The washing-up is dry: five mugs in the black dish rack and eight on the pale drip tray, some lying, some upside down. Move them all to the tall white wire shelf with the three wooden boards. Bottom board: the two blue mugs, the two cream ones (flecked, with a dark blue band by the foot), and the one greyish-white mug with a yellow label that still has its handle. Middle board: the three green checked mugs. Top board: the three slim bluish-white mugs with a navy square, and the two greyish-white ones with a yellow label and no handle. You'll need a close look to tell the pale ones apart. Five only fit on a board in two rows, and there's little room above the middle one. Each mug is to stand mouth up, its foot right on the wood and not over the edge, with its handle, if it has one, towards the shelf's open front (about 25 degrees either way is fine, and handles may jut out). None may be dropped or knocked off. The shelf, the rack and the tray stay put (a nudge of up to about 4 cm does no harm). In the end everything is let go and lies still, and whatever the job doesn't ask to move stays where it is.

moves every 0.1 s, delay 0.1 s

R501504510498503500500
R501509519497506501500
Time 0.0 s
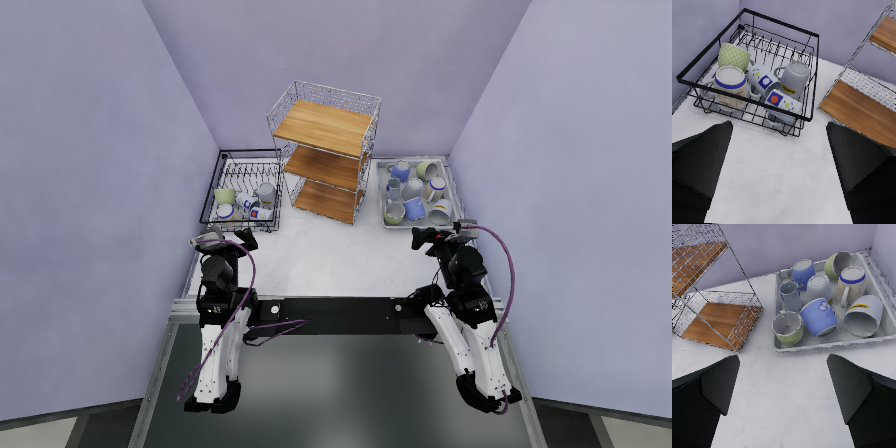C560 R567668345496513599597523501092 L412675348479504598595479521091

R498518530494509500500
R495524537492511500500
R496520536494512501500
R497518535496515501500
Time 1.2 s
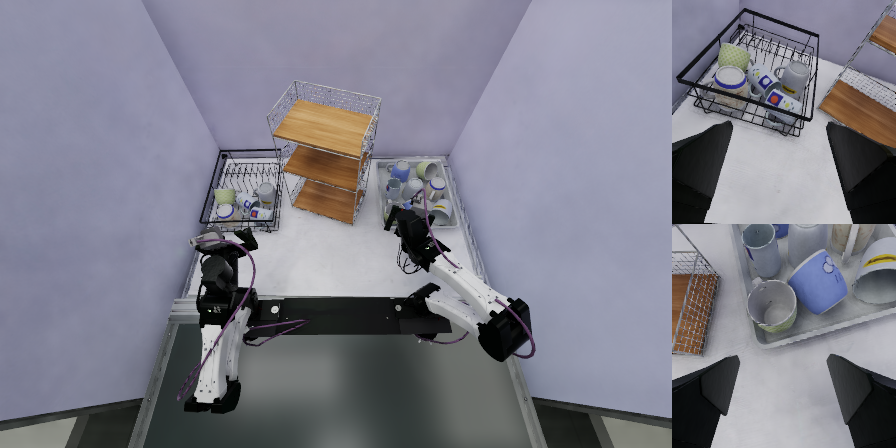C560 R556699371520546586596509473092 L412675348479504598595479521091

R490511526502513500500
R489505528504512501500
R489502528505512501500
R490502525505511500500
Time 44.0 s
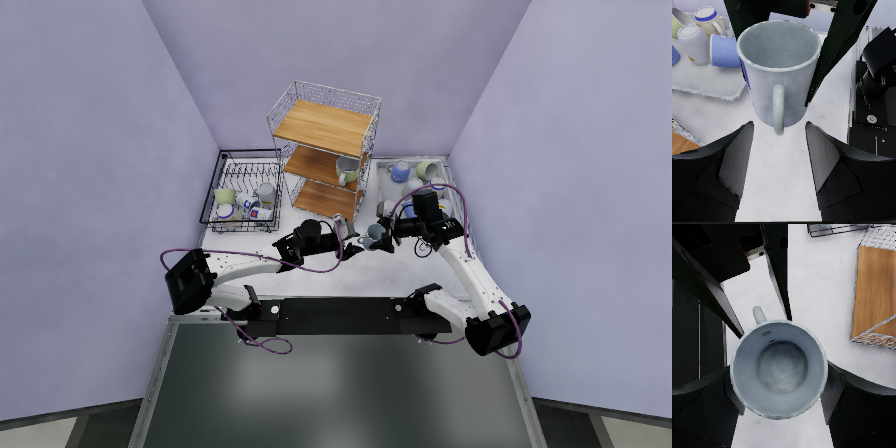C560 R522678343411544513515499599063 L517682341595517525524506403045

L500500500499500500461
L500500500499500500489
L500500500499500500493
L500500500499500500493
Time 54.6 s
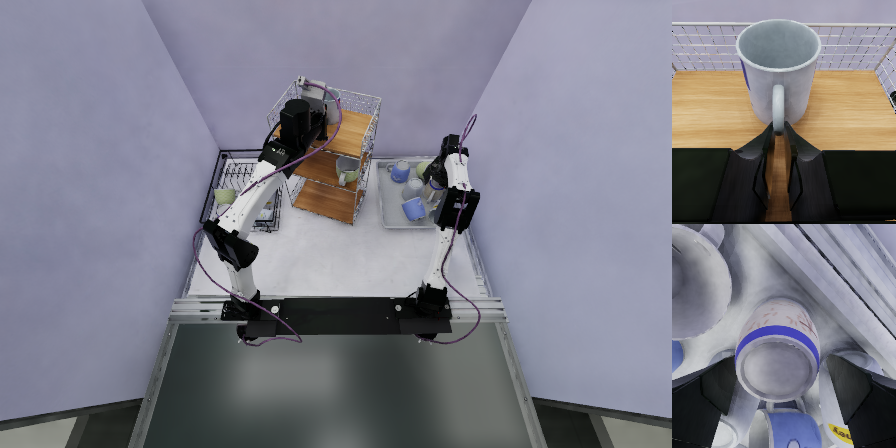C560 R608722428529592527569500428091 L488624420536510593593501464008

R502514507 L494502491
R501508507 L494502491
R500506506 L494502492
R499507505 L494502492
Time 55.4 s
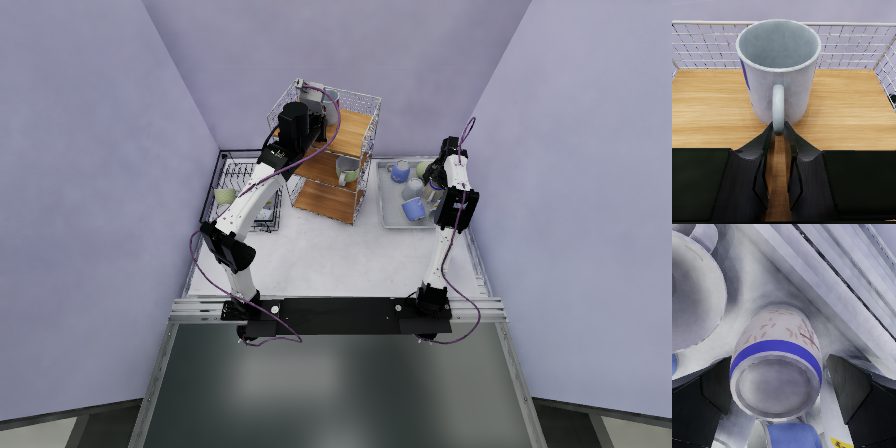C560 R609724429529592528569500428091 L487624418536509593593500464008

R498505503500499501460 L498502498
R498502502500499501460 L499502499
R498502501500499501460
R498502501500499501460
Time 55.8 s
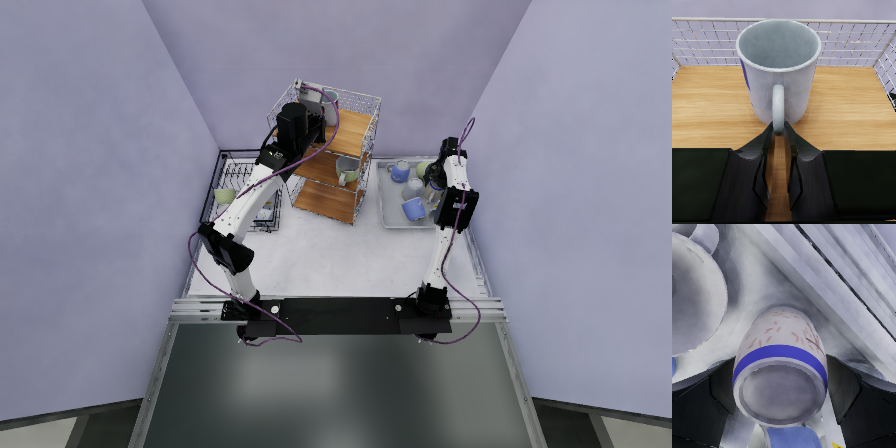C560 R609724429528592528570500428080 L486624417536509593593500464008

R498502501499500501460
R498502501
R499502500
R499502498
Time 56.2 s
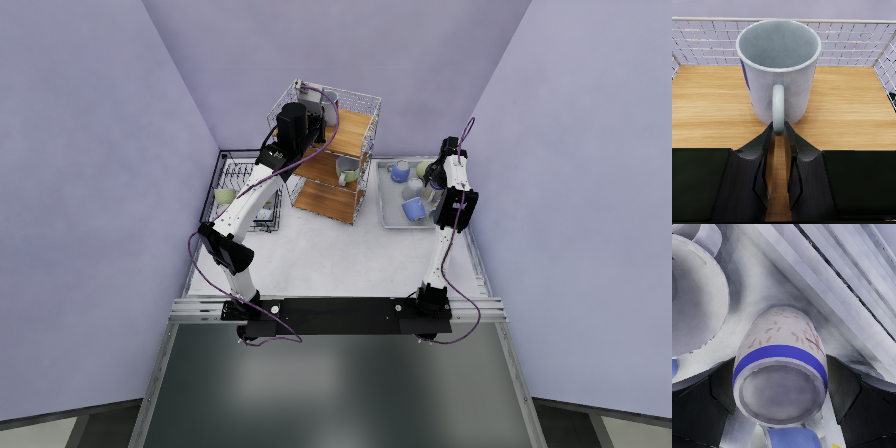C560 R609724430528592528570500429080 L486624417536509593593500464008

R499502498
R499502498
R499502498
R499502498
R499502498
R499501498
R499502498
R499502498
R499502498
R499501498
R499501498 L500502500499500500514
R499501498 L500501500499500500514
R499501498 L500501500499500500513
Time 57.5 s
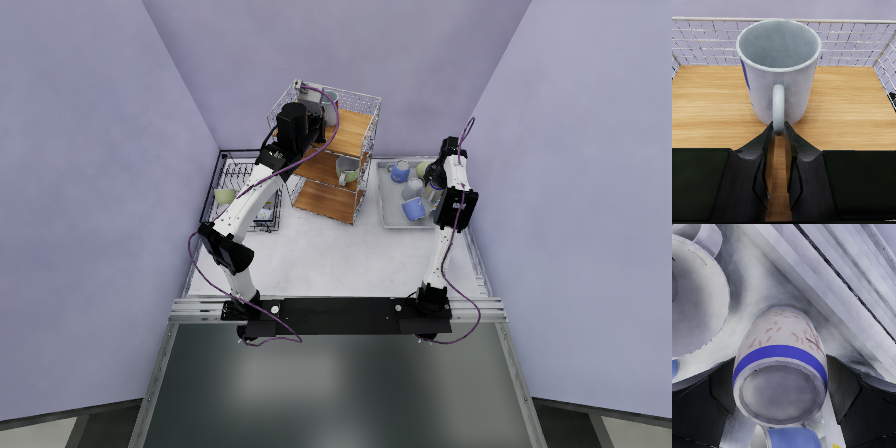C560 R609724430528592528570500429080 L486624417536510593593500464014

R499501498
R500501498 L500497501
R500501498 L500497501
R500501498 L500497501
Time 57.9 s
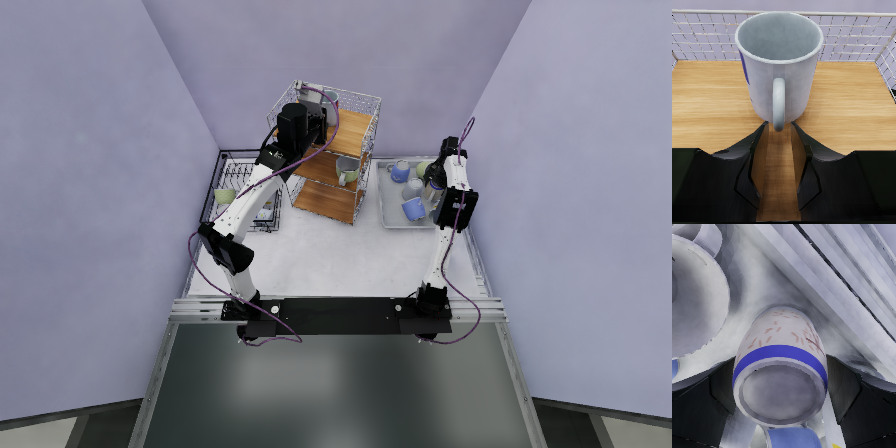C560 R609724430528592528570500429080 L486625417536511593593500464021

R499494497 L497496493
R498487496498500500490 L493496485501499499500
R498479496 L491494472500497496500
R498471495 L491492462499495493500
R500463496501499500490 L502491457498494489500
R502456500504499499490 L513493457497492485500
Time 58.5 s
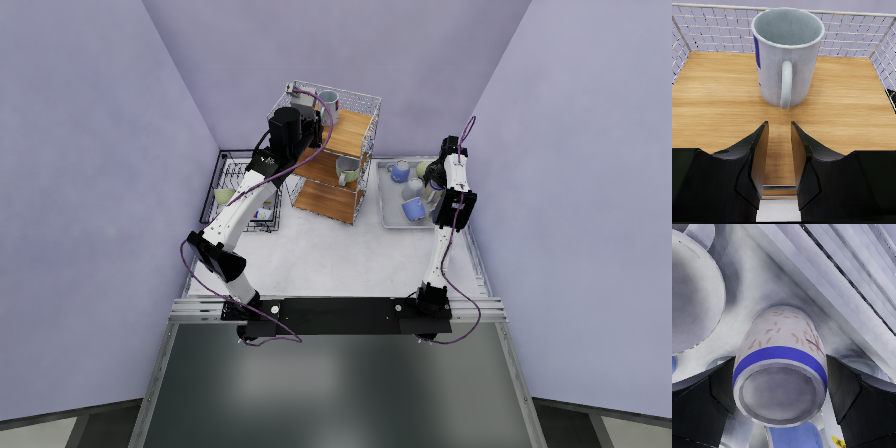C560 R608724428526594523569499428080 L483622409534510593594496466021

R504453508508499498490 L517501465496492486500
R505441510515500497490 L519511471494491487500
R506433508519501498490 L518516474494490487500
R506425506522501499490 L519516472494491487500
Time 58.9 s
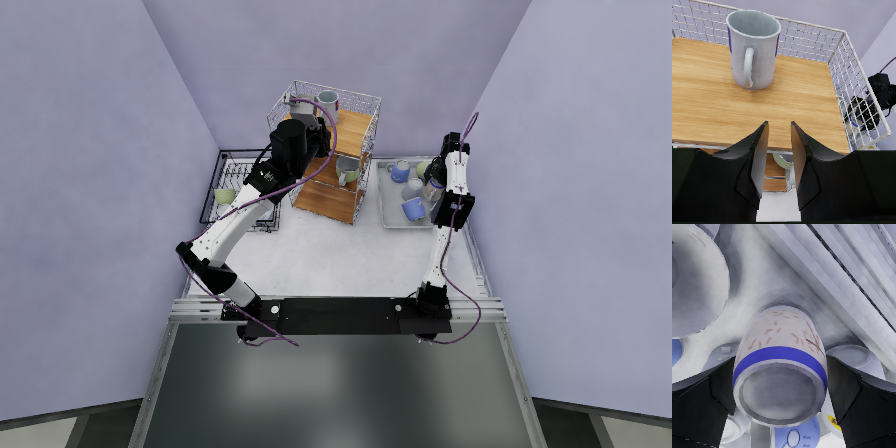C560 R607721427523595521570499428080 L489618395533506594593482468021

R508420512524501497490 L512512481496492490524
R510419521526501494490 L504506491498493493524
R508430521523500493490 L497504501500494496517
R504429514523501495490 L504509493499494494500
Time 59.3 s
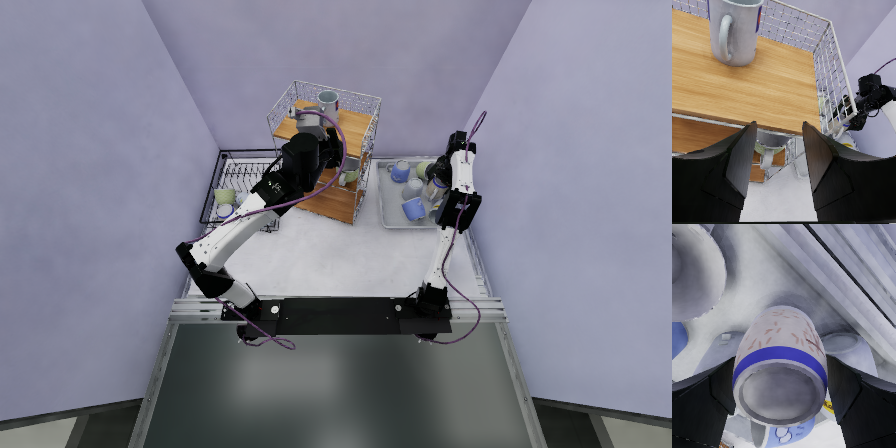C560 R608715425521595525568504426080 L494620388531507595592472472044

R500421509525501497490 L514513482498495491500
R500421509525501497490 L514513483498496492500
R503420513525500495490 L511509488498497494500
R505429518524500493490 L501506499499496497500
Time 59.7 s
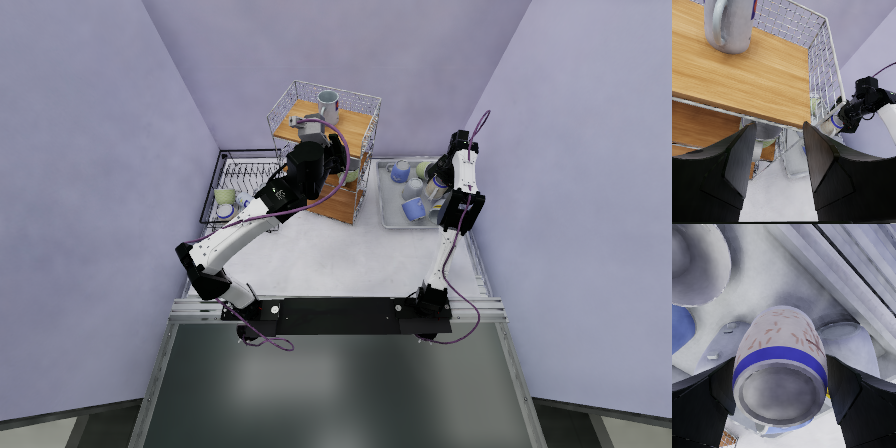C560 R606710423518594528566509426080 L498621384530506595590466474045

R504429513524501495490 L504509493499495494500
R494426507525501498490 L514515482498496490500
R495427507525501498490 L513515483498496492500
R498426510525501496490 L511512488498497494500
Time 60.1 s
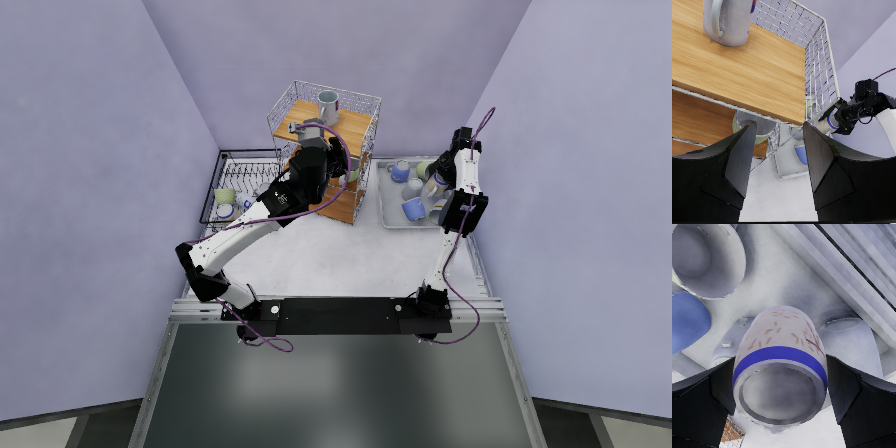C560 R604705422516593533565515425080 L500623379529506596588459476045

R494419512529501497490 L510513489498496492500
R487420509530502498490 L513518484497495490500
R488428507526501498490 L513519484497496492500
R480426506528501500490 L518521480497497490500
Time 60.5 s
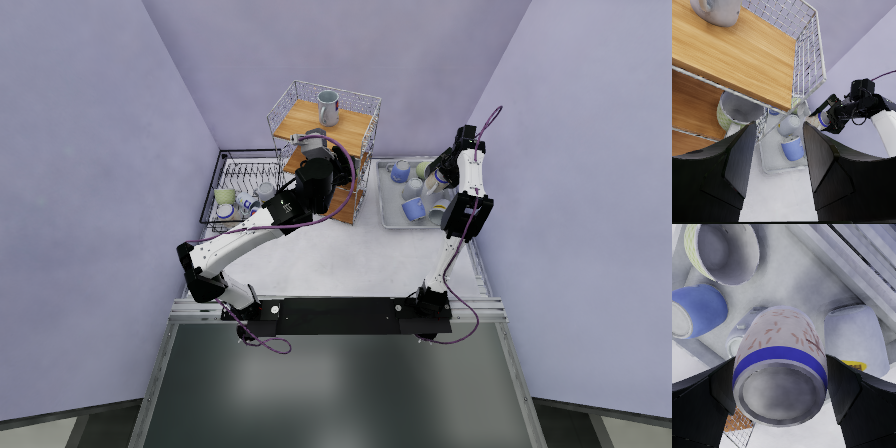C560 R601698419515591540562523425080 L504625375528505596584451478045

R470427509531500502490 L517522480497496488500
R459432505531499504490 L519527477497496486500
R467435508528498502490 L515522482498497489500
R467433511530498503490 L514521482498497488500
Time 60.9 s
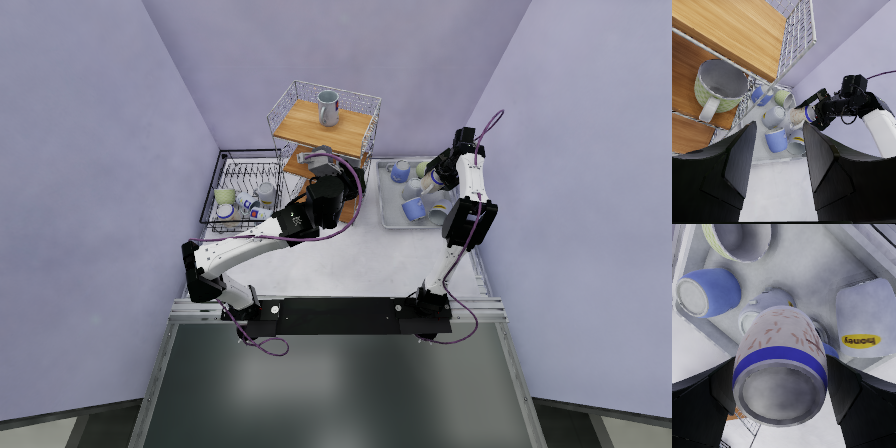C560 R594694416511588546559531426080 L509630369528505596579443479045

R467436510531499505490 L511520483498496487500
R460442503530499507490 L514524479497496485500
R466442505528498505490 L513522482497497489500
R464438506530497506490 L512523482497498488500
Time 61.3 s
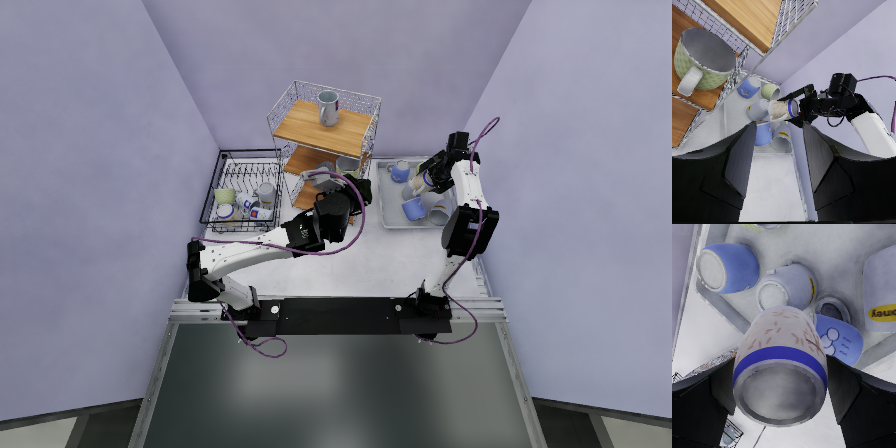C560 R584692413504585552556541428080 L513634363529503596571432481045

R464438504531497508490 L511526484497497488500
R460442497531496510490 L514535480497498487500
R467442500528496508490 L512529483497498491500
R465440501530495509490 L512528482497499489500
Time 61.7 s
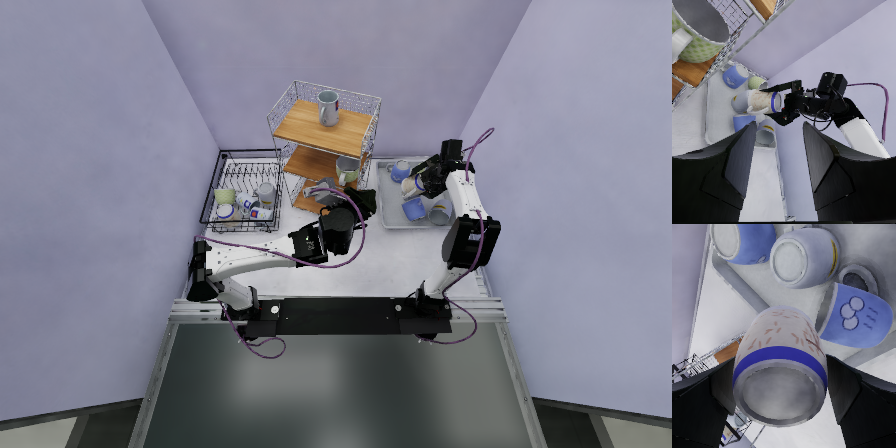C560 R574690408496581558552552431080 L517639358529502596562423483045

R464441500531495510490 L511529483497499488500
R461447494530495512490 L513538480496499488500
R456447489530493514490 L514544477496500487500
R455444490531492516490 L514542477495500485500
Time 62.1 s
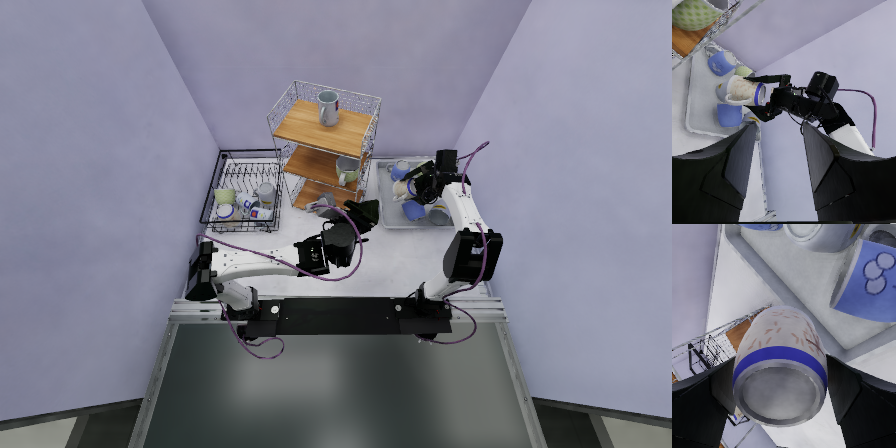C560 R564690402486576563546561436080 L519644352530500595550415484045

R459444492531492515490 L512543480495500487500
R459446490531492516490 L511545481495500487500
R459447488530491518490 L509546481495501486500
R462449489529491517490 L508544482496501487500
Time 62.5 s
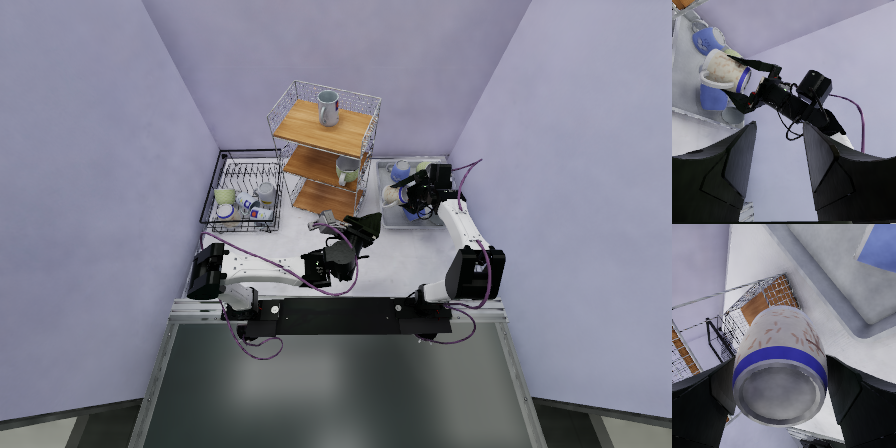C560 R553689394473568568539572443080 L522652346532499595534407487045

R463449485529490518490 L507546483495501487500
R462448483529489519490 L505545483495502486500
R466449484528489517490 L503541485495502487500
R465449480527488518490 L502543487495502488500
